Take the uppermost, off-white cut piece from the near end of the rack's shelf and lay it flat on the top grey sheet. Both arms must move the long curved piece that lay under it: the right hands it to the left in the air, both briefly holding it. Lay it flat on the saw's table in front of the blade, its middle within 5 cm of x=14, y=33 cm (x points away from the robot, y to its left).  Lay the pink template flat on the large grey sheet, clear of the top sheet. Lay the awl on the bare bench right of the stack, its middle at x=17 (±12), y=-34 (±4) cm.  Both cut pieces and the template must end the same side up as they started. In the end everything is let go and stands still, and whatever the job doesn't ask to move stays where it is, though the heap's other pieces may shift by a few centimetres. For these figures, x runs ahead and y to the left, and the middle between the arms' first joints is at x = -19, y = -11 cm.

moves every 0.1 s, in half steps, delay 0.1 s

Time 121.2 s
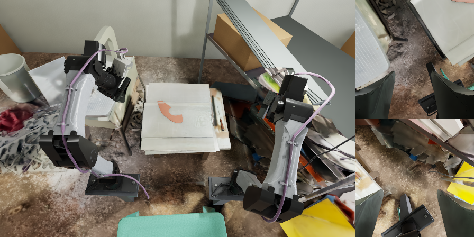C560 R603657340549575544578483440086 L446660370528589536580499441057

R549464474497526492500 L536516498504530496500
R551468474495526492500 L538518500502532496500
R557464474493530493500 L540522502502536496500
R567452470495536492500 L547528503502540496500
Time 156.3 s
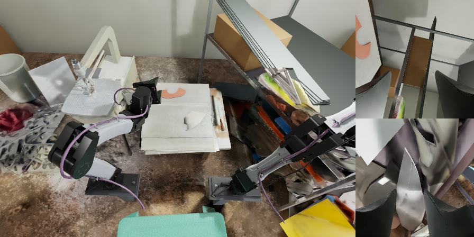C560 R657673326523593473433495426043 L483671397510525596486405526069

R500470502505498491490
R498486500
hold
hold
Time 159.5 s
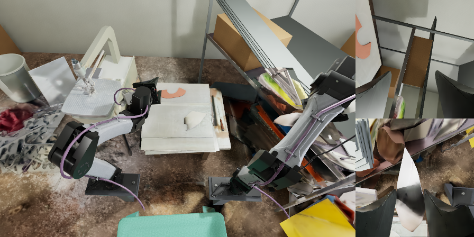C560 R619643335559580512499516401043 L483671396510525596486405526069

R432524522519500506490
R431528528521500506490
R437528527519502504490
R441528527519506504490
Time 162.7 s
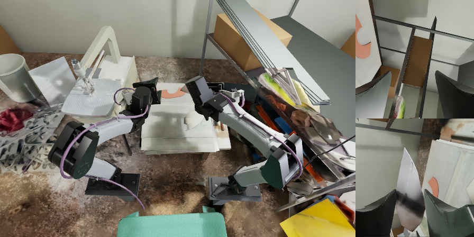C560 R536661385539545581514584447043 L483671396510525596486405526069

R448546542513500491490
R468548524505500487490
R472548523503500488490
R463542530509500489490
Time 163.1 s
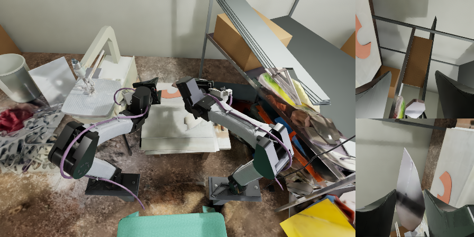C560 R527662392536537585513589456043 L483671396510525596486405526069

R448548538511498489490
R466550524502500486490
R474546521500500486490
R474530523505502489490
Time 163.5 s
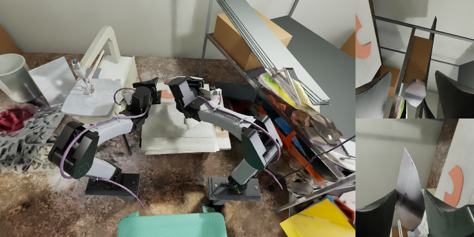C560 R518666398534531589514592463043 L483671396510525596486405526069

R470528523507500491490
R472526521505500491490
R478518519503500494490
R484514516503502494490
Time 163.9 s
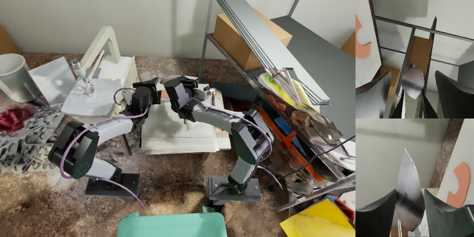C560 R513669401533526591516593467043 L483671396510525596486405526069

R485510514504502496490
R487510511504502496490
R487510511
R487510511504502496490
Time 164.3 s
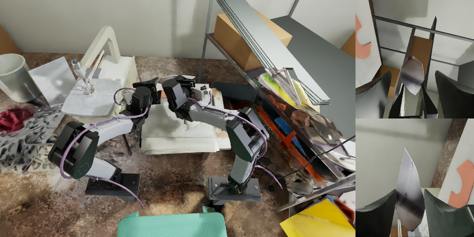C560 R510670403533524591517594469043 L483671396510525596486405526069

R485510514
R491512509504502496490
R495510507
R500510502
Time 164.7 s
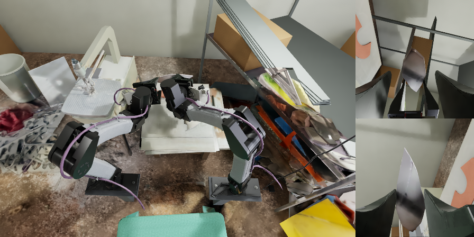C560 R508669405532522592517594472043 L483671396510525596486405526069

R502514502
R502514502
R502514502
R502514500
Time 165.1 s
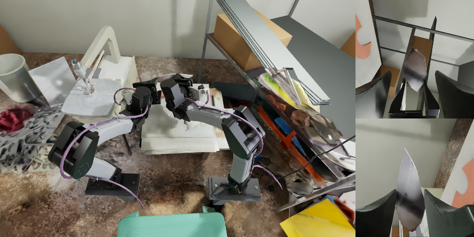C560 R508670405533521592517594472043 L483671396510525596486405526069

R500510500
R500506500
R500504500
hold
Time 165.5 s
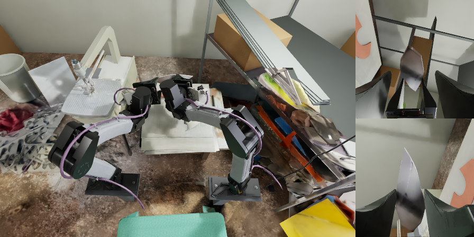C560 R508671405534521592518594471043 L483671396510525596486405526069

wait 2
L503504508
L506506515
L511514527500498500500
L514518535498496498500
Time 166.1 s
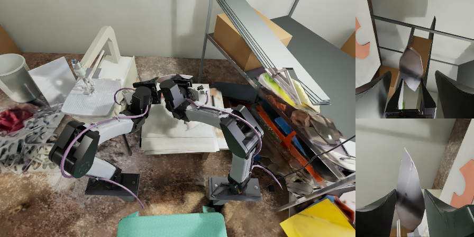C560 R508671405534521592518594471043 L483672397510525596486405526069

L514508537
L511488531504496496500
L509482529506496495500
L509484527504496496500
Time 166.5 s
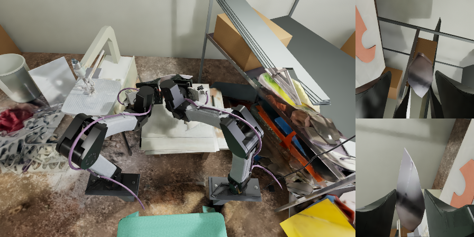C560 R508671405534521592518594471043 L485676400510527596487405528069

L509488529504496496500
L507488529504496496500
L505488530504496496500
L506488532504496496500
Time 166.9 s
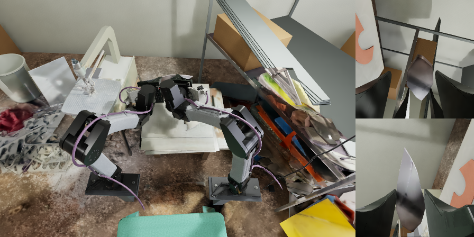C560 R508671405534521592518594471043 L486677403510527596486405528069

L503486528504496496500
L500486522
L500484518
L500484516
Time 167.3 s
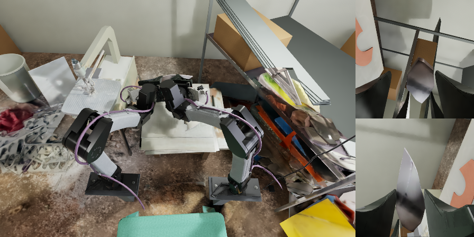C560 R508671405534521592518594471043 L487677404510527596486405528069

L500484516
L499488512
L499494508
L498498504
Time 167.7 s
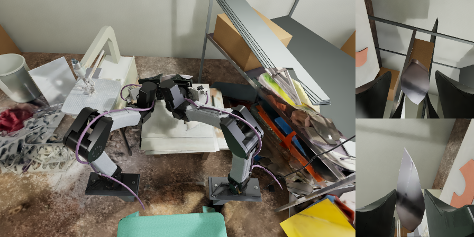C560 R508671405534521592518594471043 L487675406510525596485405527069

hold
hold
hold
L498500500500500500460
L498500500500500500460
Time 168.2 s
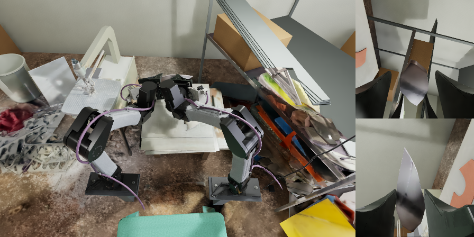C560 R508671405534521592518594471043 L487675406509525596484405526060

L500502500500500500460
L500502500500500500460
L500502500500500500460
L500502500500500500460
